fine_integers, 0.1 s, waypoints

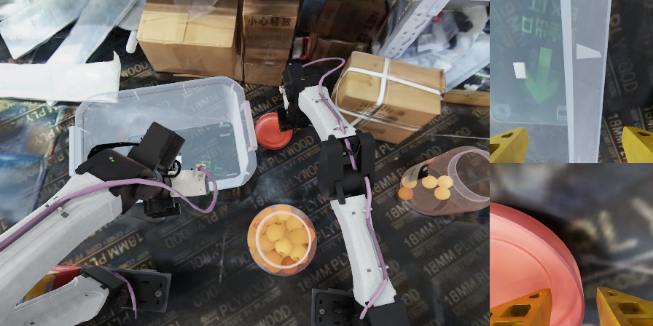R 506 -116 24, 1 -1 -100, 26 -97 1, 30. L 229 183 235, 9 -1 -100, -96 -25 -9, 66. Camera 142 0 844, 26 3 -96, 10 -100 0
50621,-11555,2359,31082,4058,153,3026,22872,18338,23458,-24393,18907,-1191,6601

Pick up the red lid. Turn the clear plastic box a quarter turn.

50655,-11907,2197,31135,3995,147,3018,22333,18601,21089,-24500,18829,-767,6632
